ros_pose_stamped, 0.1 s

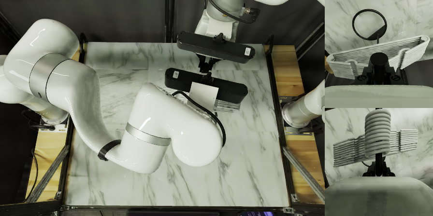R 22 -61 381, -30 7 -95, 26 96 -1, 12. L -131 -20 374, 43 -11 -90, 26 97 0, 12. Camera -321 66 970, 34 0 -94, 1 -100 1
right_pose: {position: {x: 0.0217, y: -0.0613, z: 0.3813}, orientation: {x: -0.132, y: -0.979, z: -0.017, w: 0.154}}
right_gripper: {position: 0.0119}
left_pose: {position: {x: -0.1307, y: -0.0195, z: 0.3736}, orientation: {x: 0.126, y: 0.966, z: -0.028, w: 0.225}}
left_gripper: {position: 0.0120}

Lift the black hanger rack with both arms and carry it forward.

right_pose: {position: {x: -0.0114, y: -0.0283, z: 0.3919}, orientation: {x: -0.128, y: -0.980, z: -0.019, w: 0.154}}
right_gripper: {position: 0.0000}
left_pose: {position: {x: -0.1636, y: 0.0120, z: 0.3849}, orientation: {x: 0.127, y: 0.966, z: -0.030, w: 0.224}}
left_gripper: {position: 0.0000}
